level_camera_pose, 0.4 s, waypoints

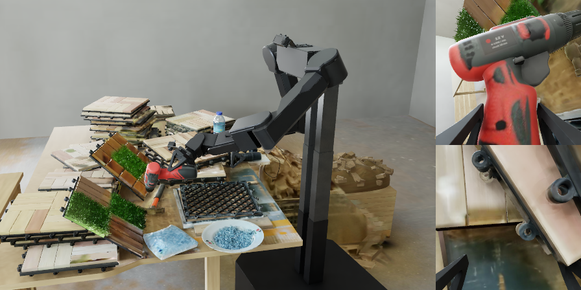R 65 809 1992, -39 92 -4, -9 0 100, 100. L -172 694 1592, -64 52 -57, 15 81 57, 57. Camera 878, 0 34 94, 100 0 0
R516702748461592496491500600100 L457673648436552443515581557057

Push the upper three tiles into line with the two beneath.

R515702746459591497492500600099 L457673648436552443515581557016
